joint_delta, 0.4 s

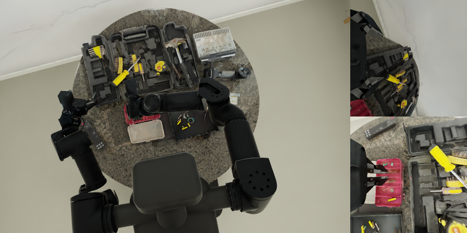R joints -57 -5 98 -75 -145 11 -66, 331 117 73, 0 11 -99, -1 -99 -11, 9. L joints 10 8 16 -114 -12 47 -40, 460 324 144, 77 -24 -59, -28 -96 2, 107. Camera 194 -41 1270, 7 -2 -100, -18 -98 0

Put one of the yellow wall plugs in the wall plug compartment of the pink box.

R544395454349518360429499
